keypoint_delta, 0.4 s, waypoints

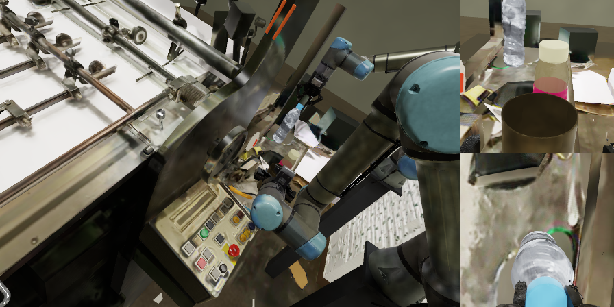R 543 400 1038, -1 100 0, -89 -1 45, 30. L 392 505 586, 43 34 83, 89 0 -46, 87. Camera 479, 25 60 76, 92 -39 0

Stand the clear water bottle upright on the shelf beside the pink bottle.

R500492499473501515527501488 L500500500504500499496499502
